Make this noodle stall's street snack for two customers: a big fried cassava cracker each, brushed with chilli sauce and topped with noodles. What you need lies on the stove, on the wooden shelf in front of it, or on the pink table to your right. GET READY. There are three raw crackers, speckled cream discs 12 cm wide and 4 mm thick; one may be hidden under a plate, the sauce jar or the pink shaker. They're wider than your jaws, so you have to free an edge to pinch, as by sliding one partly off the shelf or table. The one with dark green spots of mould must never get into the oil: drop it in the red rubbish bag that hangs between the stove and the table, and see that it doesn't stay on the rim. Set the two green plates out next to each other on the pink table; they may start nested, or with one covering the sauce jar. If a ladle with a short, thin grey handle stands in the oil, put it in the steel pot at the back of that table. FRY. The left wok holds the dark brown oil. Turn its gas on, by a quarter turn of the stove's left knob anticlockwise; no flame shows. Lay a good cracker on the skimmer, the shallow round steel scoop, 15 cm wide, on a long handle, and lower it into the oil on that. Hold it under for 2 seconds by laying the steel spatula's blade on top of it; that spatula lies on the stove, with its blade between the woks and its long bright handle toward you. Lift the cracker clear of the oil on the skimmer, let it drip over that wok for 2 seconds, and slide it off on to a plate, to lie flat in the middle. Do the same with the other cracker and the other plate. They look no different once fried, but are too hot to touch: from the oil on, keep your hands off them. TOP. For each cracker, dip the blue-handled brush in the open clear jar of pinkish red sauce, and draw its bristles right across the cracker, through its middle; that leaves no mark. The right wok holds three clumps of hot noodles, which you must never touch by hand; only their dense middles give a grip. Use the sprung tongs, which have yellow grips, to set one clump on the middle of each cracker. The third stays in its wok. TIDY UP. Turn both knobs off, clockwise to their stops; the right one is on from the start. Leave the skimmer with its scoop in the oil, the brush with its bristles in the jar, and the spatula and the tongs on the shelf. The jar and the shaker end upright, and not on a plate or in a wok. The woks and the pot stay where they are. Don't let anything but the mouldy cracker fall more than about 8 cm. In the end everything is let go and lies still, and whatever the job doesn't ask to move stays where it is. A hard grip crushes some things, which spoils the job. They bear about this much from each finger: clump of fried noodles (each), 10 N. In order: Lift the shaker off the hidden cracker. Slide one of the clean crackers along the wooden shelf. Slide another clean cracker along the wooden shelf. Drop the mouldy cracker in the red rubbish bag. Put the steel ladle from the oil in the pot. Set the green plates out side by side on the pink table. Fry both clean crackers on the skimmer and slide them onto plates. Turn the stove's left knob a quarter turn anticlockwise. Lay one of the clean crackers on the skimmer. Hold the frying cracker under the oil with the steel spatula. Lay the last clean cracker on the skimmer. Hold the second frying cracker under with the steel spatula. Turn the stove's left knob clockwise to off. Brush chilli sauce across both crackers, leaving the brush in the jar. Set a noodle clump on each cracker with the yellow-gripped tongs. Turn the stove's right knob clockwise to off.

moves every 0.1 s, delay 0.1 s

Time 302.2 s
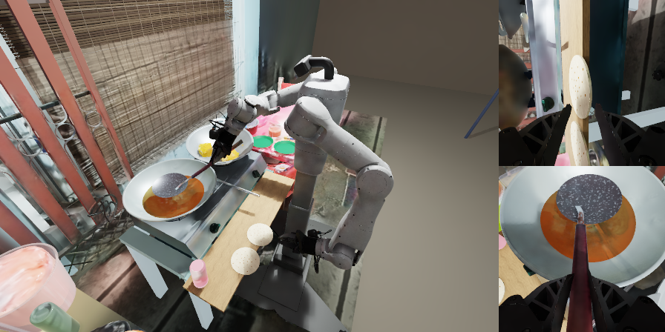C539 R460654443450583477460501592020e525620528 L533719394416534542531594485033e601621387

L491511505
L490510505
L489510506
L490510505
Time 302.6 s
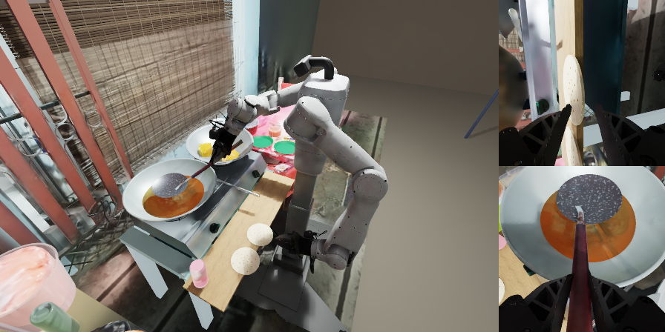C539 R460654443450583477460501592020e525620528 L530723396416534542531594485033e599625387

L489506506
L487503507
L486500507
L489499505
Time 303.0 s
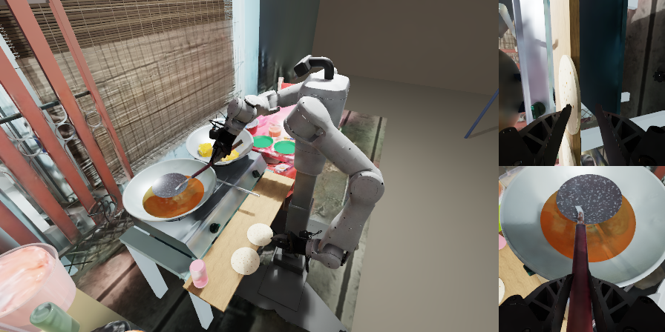C539 R460654443450583477460501592020e525620528 L526726398416535542531594485033e597627388

L495498502500499501482
L498496500500499501482
L499495500500500500475
L499495499500500500484
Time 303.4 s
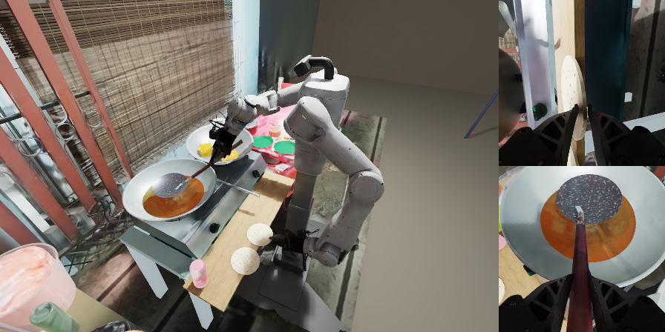C539 R460654443450583477460501592020e525620528 L524725399416534542530594485012e598628388

L500498499500500500494
L500500499500500500494
L500494499500500500494
L500489499
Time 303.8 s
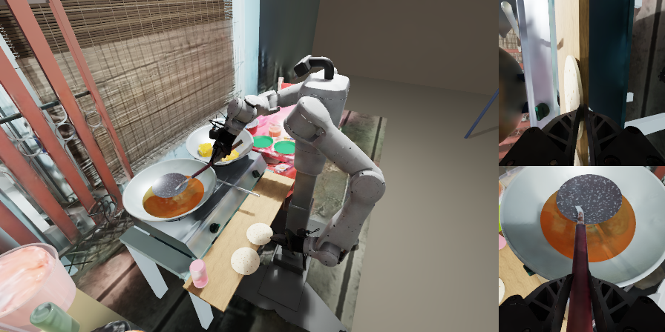C539 R460654443450583477460501592020e525620528 L523723399416533542530594485007e598626388

L501485498
L502488498
L502489498
L501487499
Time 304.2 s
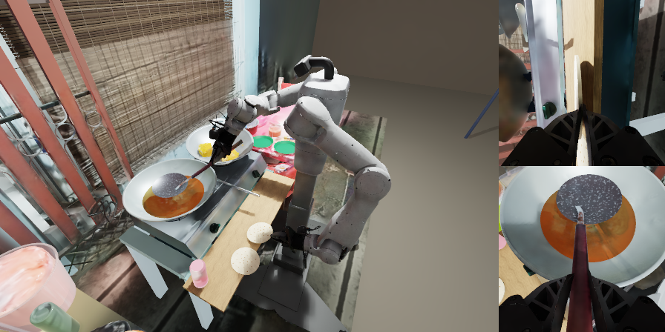C539 R460654443450583477460501592020e525620528 L523718399416533543529594485004e601622387

L501485499
L501488499
L501494499
L500498499
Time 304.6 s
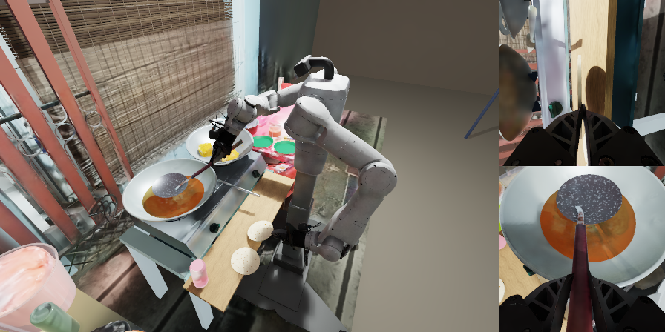C539 R460654443450583477460501592020e525620528 L524714399416534542530594485004e603618387

hold
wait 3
L494498493499499499498e500498498
L478492473498497499498e496497492
L455481451496495501498e490496484
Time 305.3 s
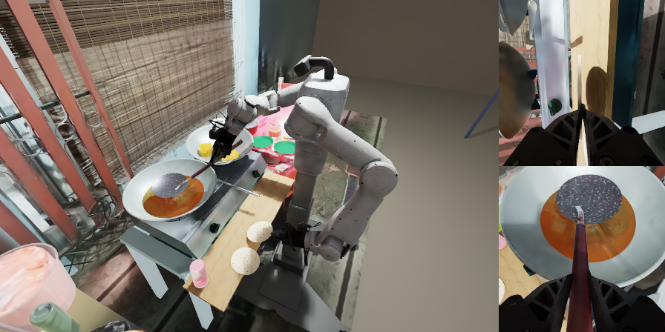C539 R460654443450583477460501592020e525620528 L522713396416535541531594485004e602617386

L435466436495495502498e484494477
L421449435496496503498e480492473
L414431443498498505498e477490471
L413418461500502507498e474489471
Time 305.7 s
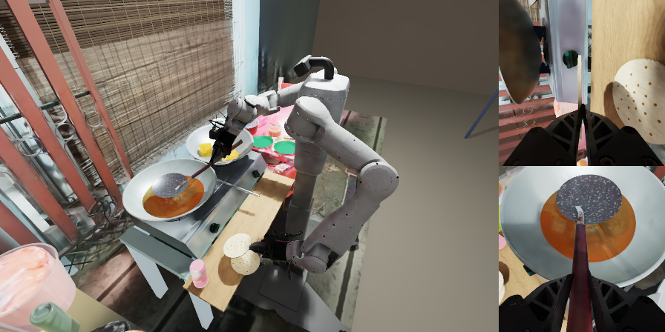C539 R460654443450583477460501592020e525620528 L495698371412535532531594484004e597615377

L419411480500507507498e473489473
L431412499500510507498e474489477
L446420512501511507498e477490481
L463437517501510505498e482492486
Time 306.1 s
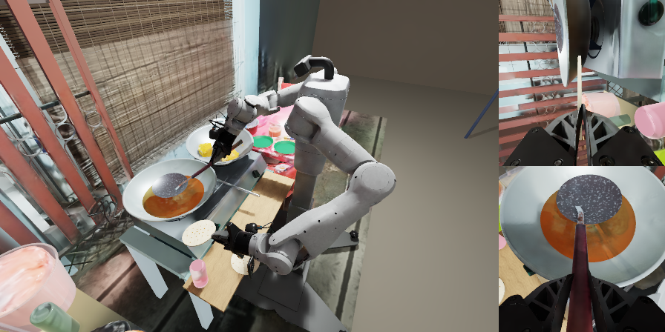C539 R460654443450583477460501592020e525620528 L466663364413527541522596484004e587610368

L478461513499506503498e489495492
L491484506499503502498e495498497
L498497501
hold
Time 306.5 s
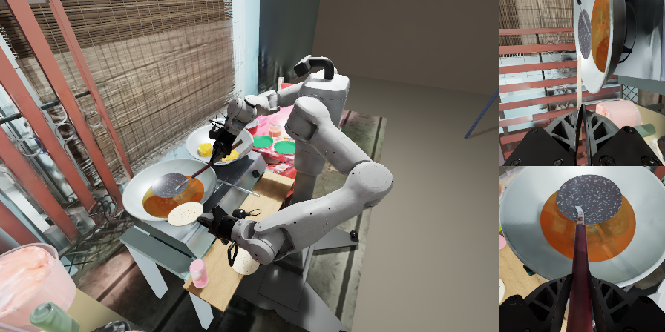C539 R460654443450583477460501592020e525620528 L458650368415523547517597482004e583609364

hold
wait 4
L493503508501500500498e495503498
L474508529503503499498e480512494
L451512557505507499498e459522489
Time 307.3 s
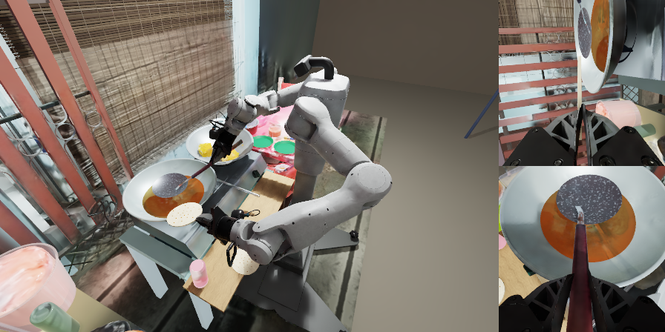C539 R460654443450583477460501592020e525620528 L455651370415523548517597483004e580610363

L435508582506509499498e441525488
L433502594504511497498e430520490
L440493595500512497498e428511493
L451488583497510497498e434502497
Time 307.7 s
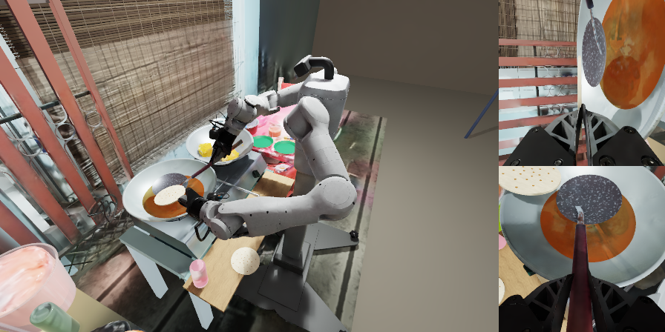C539 R460654443450583477460501592020e525620528 L431656400422525558521597486004e559617359

L466487564496508497498e447496499
L480489539497505499498e467494500
L492493516e486497500
L499499504
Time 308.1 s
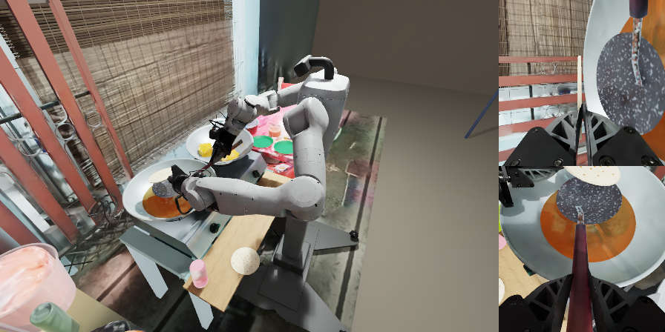C539 R460654443450583477460501592020e525620528 L419653421429530563523595480004e541617358

hold
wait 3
L500506500
L500512500
L499515499
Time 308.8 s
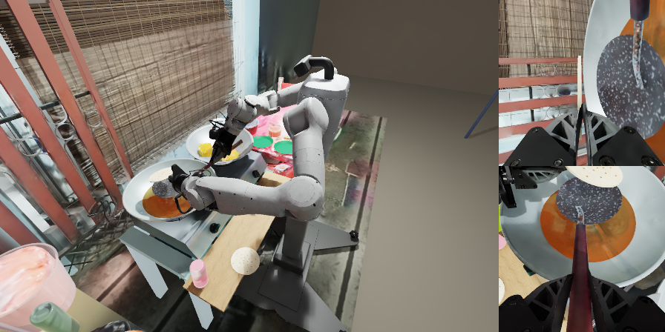C539 R460654443450583477460501592020e525620528 L419654422429530564522595480004e540617358

L499510499
L499510498
L499513498
L499516499
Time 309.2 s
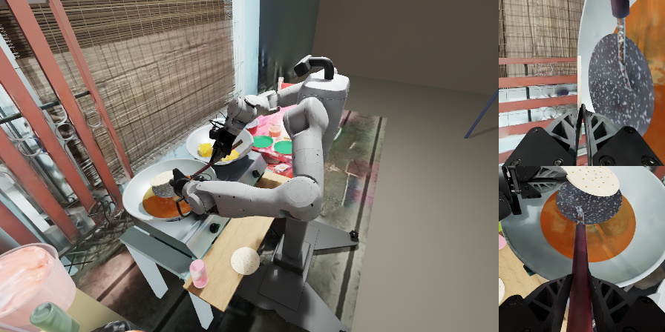C539 R460654443450583477460501592020e525620528 L419659422429530563522595480004e539618359

L499511499
L498509499496500495514
L498510500492500492506
L497508502489500490510
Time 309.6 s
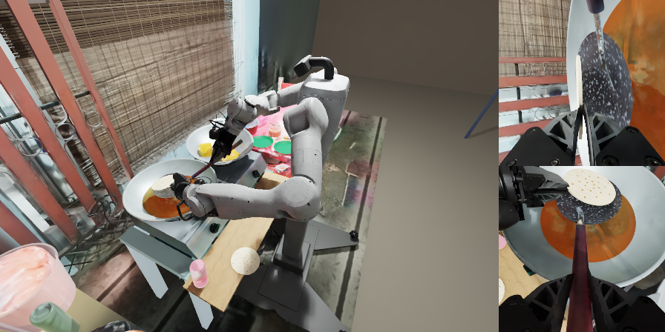C539 R460654443450583477460501592020e525620528 L419665421430536562528593477009e537617359

L498510502488500488505
L499506502490501490511
L500505502491501491507
L504502497495501495500
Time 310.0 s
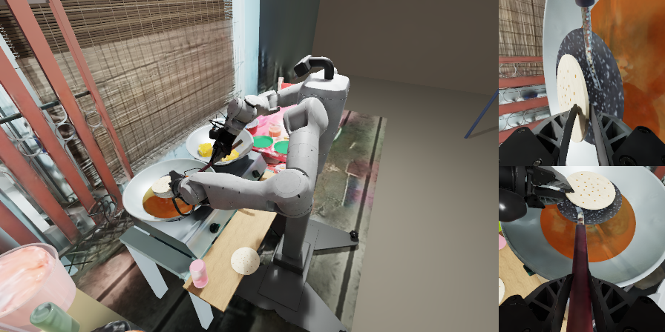C539 R460654443450583477460501592020e525620528 L418669421438556555542583463020e531611358

L507497494
L510499491
L510497491
L510494491
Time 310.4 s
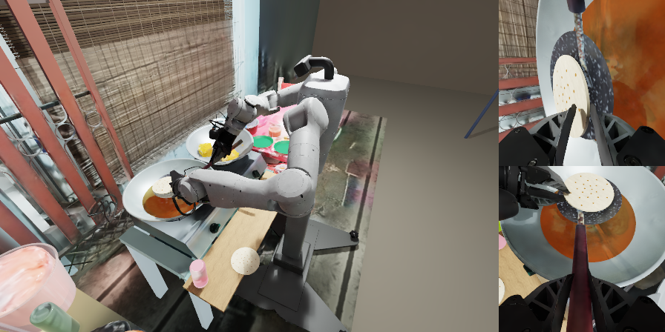C539 R460654443450583477460501592020e525620528 L421668419440559554544581461022e533611357

L510493491
L510493491
L509494491
L507491493
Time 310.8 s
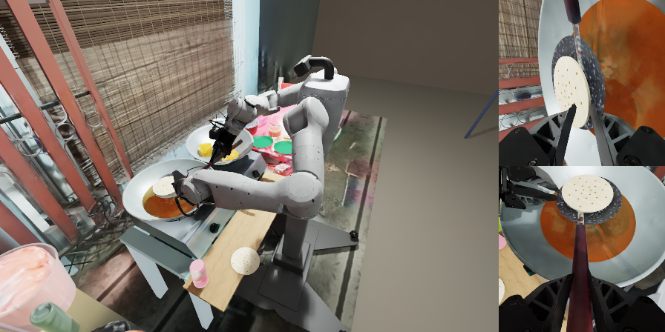C539 R460654443450583477460501592020e525620528 L425665416440559554544581461022e539613357

L506489494
L506486495
L506487495
L505488496
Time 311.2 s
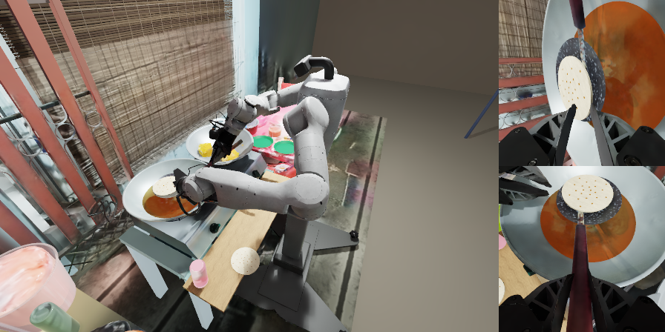C539 R460654443450583477460501592020e525620528 L427661414440559554544581461022e542614357

L503493497
L501498499
hold
hold
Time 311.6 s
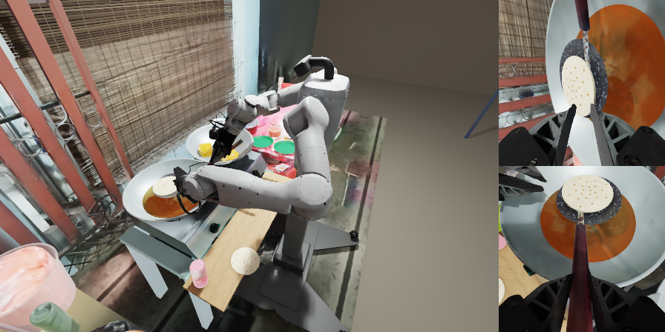C539 R460654443450583477460501592020e525620528 L428659413440559554544581461022e544614357

R498506499501501498490
R497512499501501497490
R497514499501500497490e496492499
R497513500501500497490e496492500
R496511502
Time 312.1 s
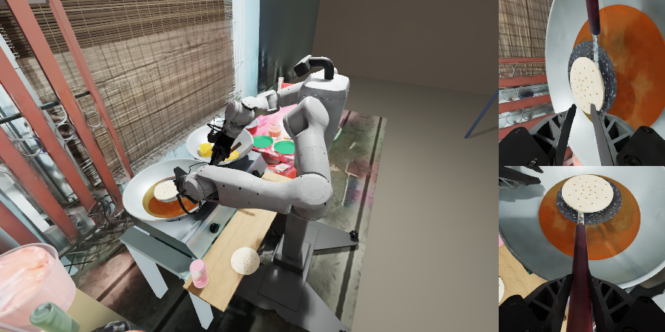C539 R459658443453585478461502592020e524619527 L428659413440559554544581461022e544614357

R498511499501500498490
R500510498
R500509499
R499509500501500499490
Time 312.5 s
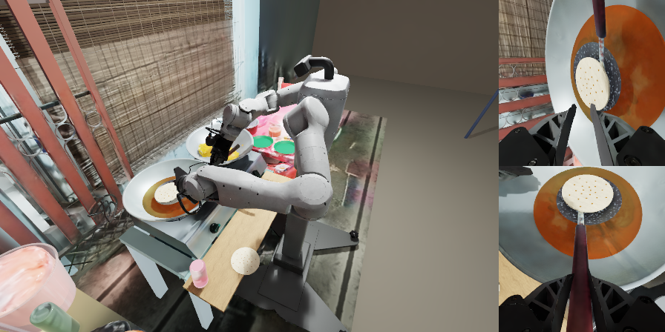C539 R458662443454586479461502592020e524619526 L428659413440559554544581461022e544614357

R500506500
R500505499
R500506499
R500507499
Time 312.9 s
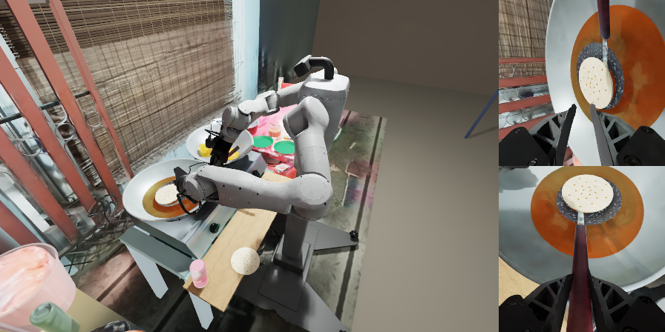C539 R457665443455587480461501592020e524619525 L428659413440559554544581461022e544614357

R501506499
R501505499500500499490
R500505500
R500504499
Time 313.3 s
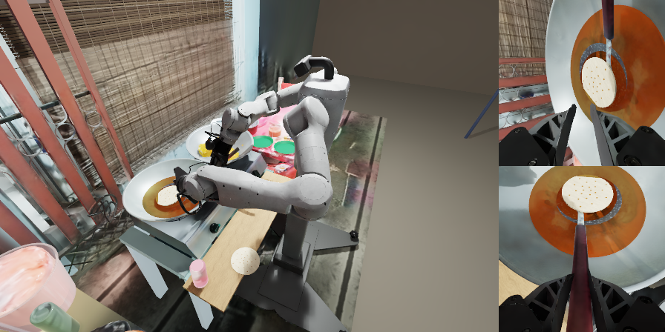C539 R457667443455587480461501592020e524620525 L428659413440559554544581461022e544614357

R501504499
R501503499
R501503499
R500503500e503507498
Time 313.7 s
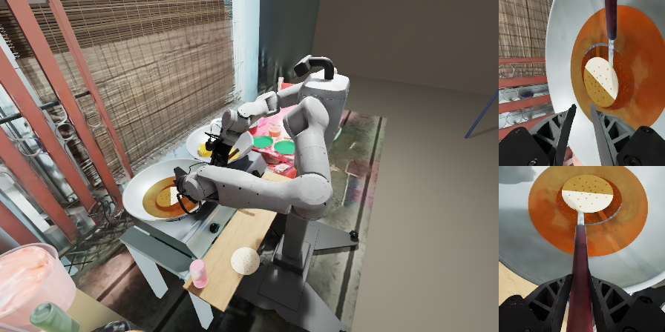C539 R457668443456587480461501592020e524621525 L428659413440559554544581461022e544614357

R500504500e503507498
R501503499
R500502499
R500502499
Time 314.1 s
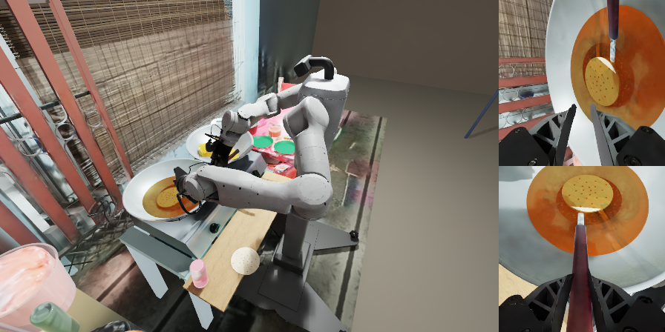C539 R457669443456587480461501592020e525622524 L428659413440559554544581461022e544614357

R500503500
R500503499
R501504500
R501504500
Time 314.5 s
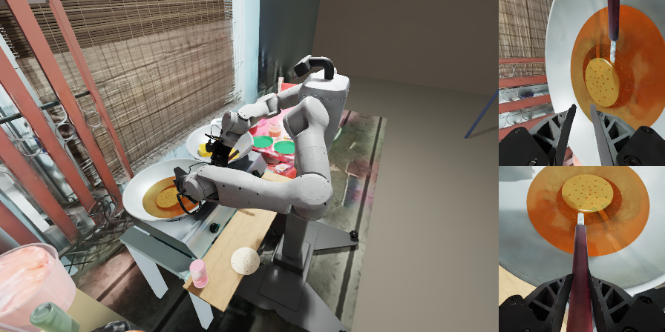C539 R457670443455587480461501592020e525623524 L428659413440559554544581461022e544614357

R501504500
R501503500
R501502500
hold
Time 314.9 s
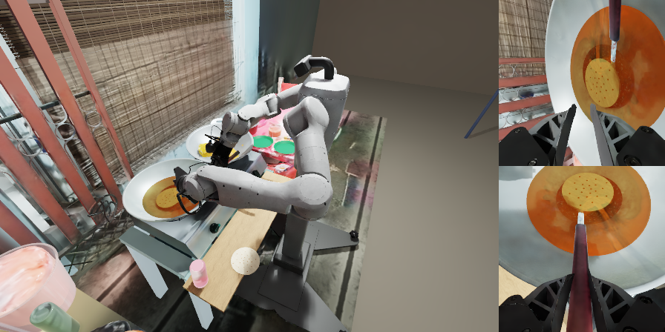C539 R457670443456587480461501592020e525623524 L428659413440559554544581461022e545614357

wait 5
L513504505504500498500e509502500
L543510519513502492500e528504501
L574511530523503486500e550503502
L586502529528501484500e563496505
L576493521525499486500e561490508
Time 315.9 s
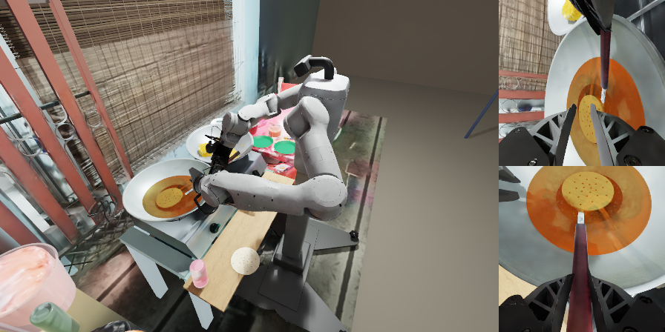C539 R457671443456587480461501592020e525623524 L448660423449550570553582479022e556614357

L550491510516498491500e543489507
L521496502506498497500e520494504
L505500499
hold
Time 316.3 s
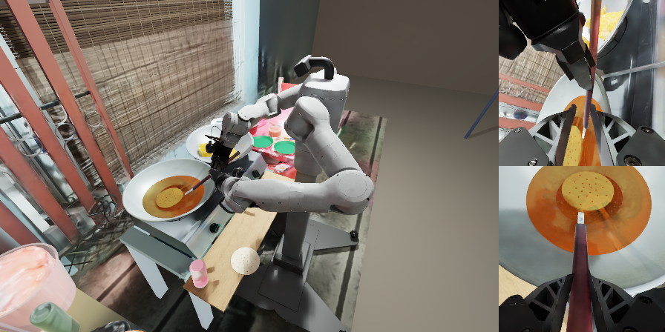C539 R457671443456587480461501592020e525623524 L465657427452541578561579496022e571612360

hold
hold
L502502501502499499500e501500500
L505507504506496496500e505501502
L511515508512492491500e511504505
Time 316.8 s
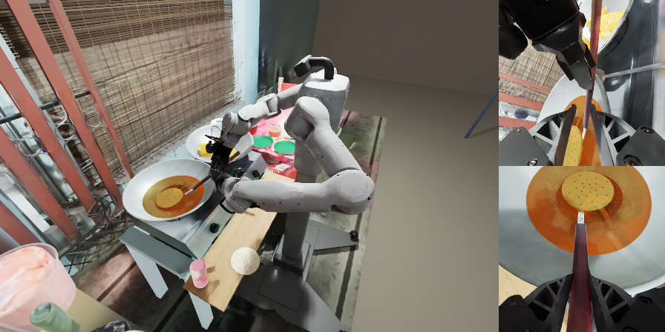C539 R457671443456587480461501592020e525623524 L465658428451539578562579499022e572612360

L516521511517487487500e517505509
L520527513521483483500e521506511
L525532515523480480500e524506514
L528537515524478478500e526506517
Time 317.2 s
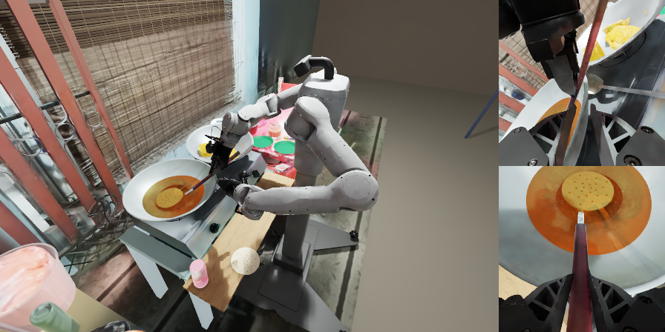C539 R457671443456587480461501592020e525623524 L471666432442529576572562532022e579614364

L532539516524476477500e527506519
L535541517522475475500e527505520
L539541519520476474500e526503521
L540537521518478476500e524503521
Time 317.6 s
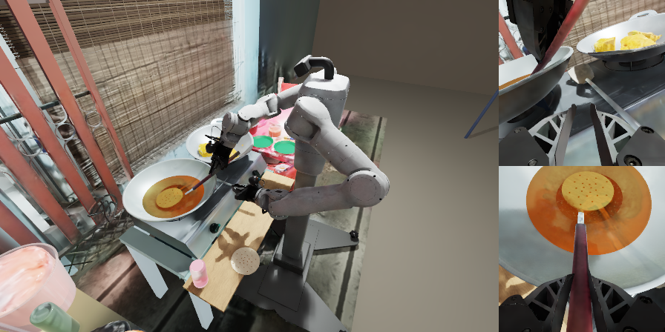C539 R457671443456587480461501592020e525623524 L483682438426528561567521571022e589616371

L539533522515481478500e521502519
L535527522512485481500e516502516
L528519519509489485500e512501513
L518511512506494491500e508500508
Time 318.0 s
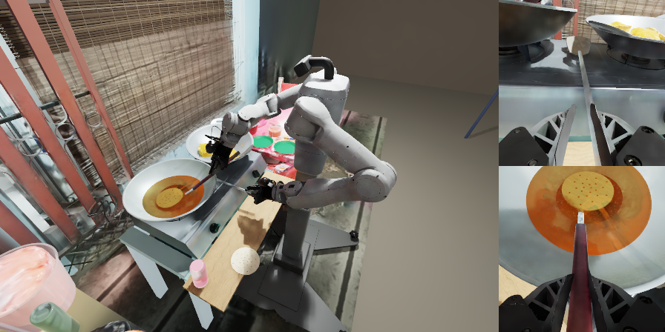C539 R457671443456587480461501592020e525623524 L497694446422539548548488587022e597616378

L507504505503497497500e503500503
L502502501
hold
hold
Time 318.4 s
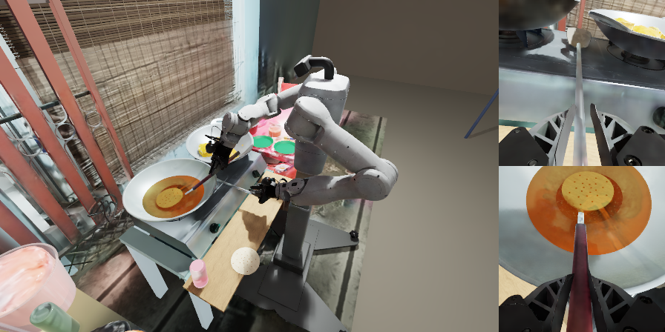C539 R457671443456587480461501592020e525623524 L500696448422541547543483588022e598617380

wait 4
L495502503500500499509
L491505505500500499509
L488505507500499500505
L489506506
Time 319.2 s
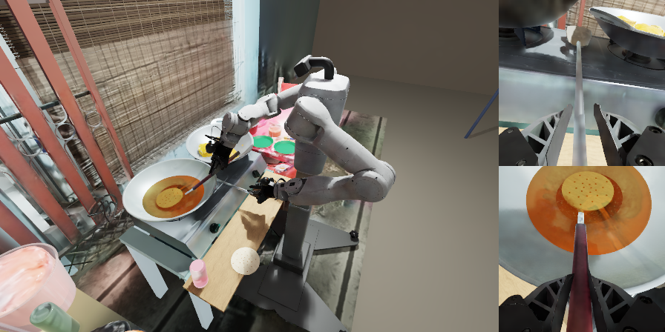C539 R457671443456587480461501592020e525623524 L498698449422542546543482589030e597619380

L488505507
L488506507
L488506508
L488506507
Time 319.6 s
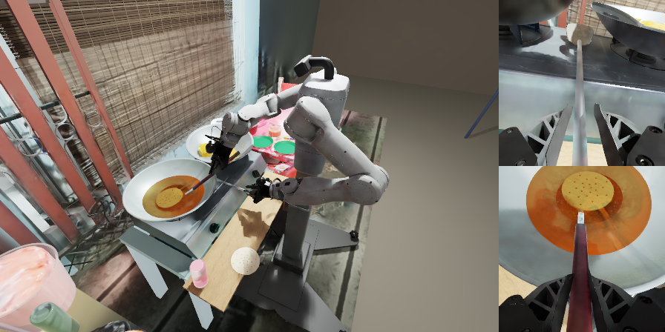C539 R457671443456587480461501592020e525623524 L494700452422542546543483589030e595624382

L491504505
L492503504
L492505505
L493504505
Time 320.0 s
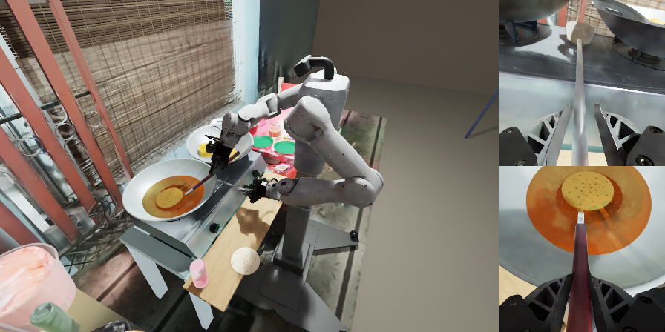C539 R457671443456587480461501592020e525623524 L490702454422542546543483589030e593629384

L494503504
L497502502500499500470
L499501500500499500470
L501500500500500500484
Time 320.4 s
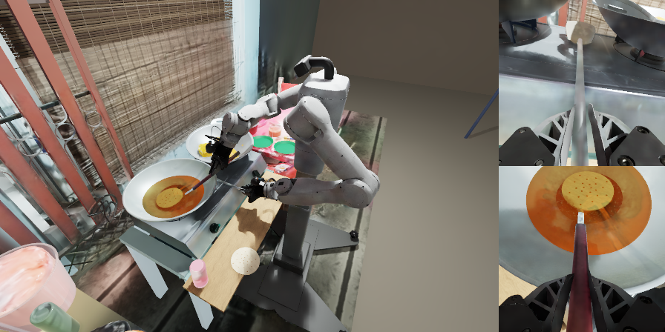C539 R457671443456587480461501592020e525623524 L488703455421542545542482589015e592631385

L500500500500500500489
L500500500500500500489
L500500500500500500489
L501495497500502499490
L502490493500503498490
L501488492499503498490
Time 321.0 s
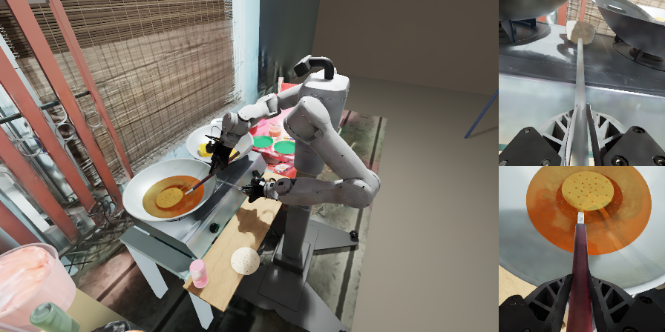C539 R457671443456587480461501592020e525623524 L489702454422543546543482589013e592630384

L499490491500504497490
L497492489501505497490
L496492486500506498490
L496492486500506497490
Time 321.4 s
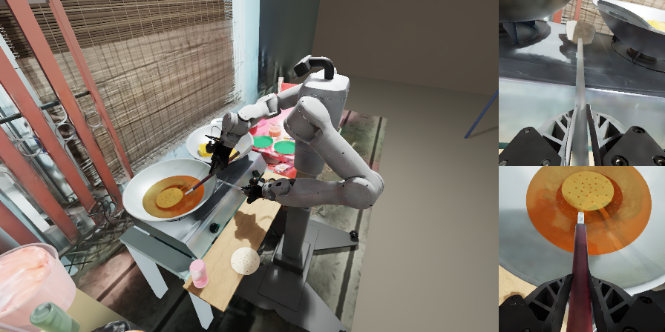C539 R457671443456587480461501592020e525623524 L489699450427546551547479586013e590625378

L496492486500506497490
L497494490500505498490
L499495490500505499490
L501495489501506499490
